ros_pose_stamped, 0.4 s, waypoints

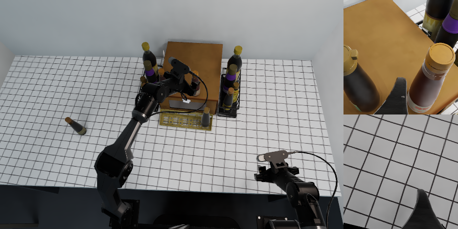R 204 -251 178, 50 15 -86, 26 -96 -1, 50. L 498 55 298, 66 -47 -59, -57 -82 1, 69. Camera -6 2 1029, 42 13 -90, 11 -99 -10
right_pose: {position: {x: 0.2043, y: -0.2506, z: 0.1780}, orientation: {x: -0.955, y: -0.127, z: -0.266, w: 0.041}}
right_gripper: {position: 0.0499}
left_pose: {position: {x: 0.4977, y: 0.0550, z: 0.2979}, orientation: {x: 0.850, y: -0.266, z: 0.433, w: 0.139}}
left_gripper: {position: 0.0689}

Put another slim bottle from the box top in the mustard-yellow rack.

right_pose: {position: {x: 0.2047, y: -0.2506, z: 0.1782}, orientation: {x: -0.955, y: -0.126, z: -0.267, w: 0.041}}
right_gripper: {position: 0.0500}
left_pose: {position: {x: 0.5277, y: 0.0347, z: 0.2716}, orientation: {x: 0.850, y: -0.265, z: 0.433, w: 0.138}}
left_gripper: {position: 0.0703}
